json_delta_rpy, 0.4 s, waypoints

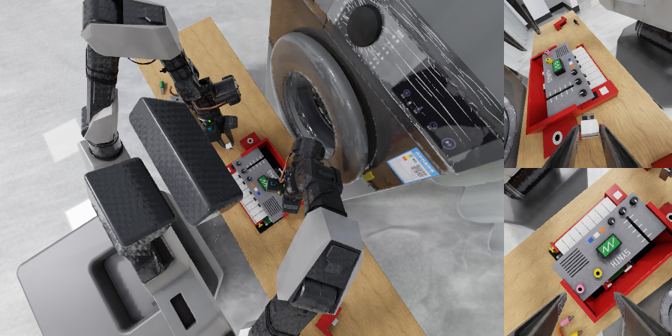R 322 -89 465, -3 -1 -100, 66 75 -2, 55. L 266 149 433, 4 -50 -86, -89 38 -26, 19. Camera 186 -105 1167, 13 19 -97, 83 -56 0

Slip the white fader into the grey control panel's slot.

{"right": {"position": {"x": 9.1, "y": -47.9, "z": 3.5}, "rotation": {"roll": -0.4, "pitch": 0.3, "yaw": -25.7}}, "left": {"position": {"x": 26.7, "y": -33.5, "z": 15.2}, "rotation": {"roll": 16.4, "pitch": -12.5, "yaw": -17.5}, "grip": 0.05}}
